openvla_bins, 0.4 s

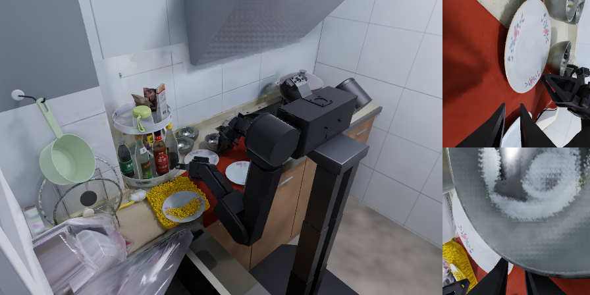R -9 20 1492, -56 78 29, 74 31 59, 18. L -77 95 1339, 14 5 99, 11 -99 4, 17. Camera 890, 0 -83 -56

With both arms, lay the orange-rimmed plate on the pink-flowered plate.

119 132 126 128 128 128 45 128 128 128 128 128 128 44
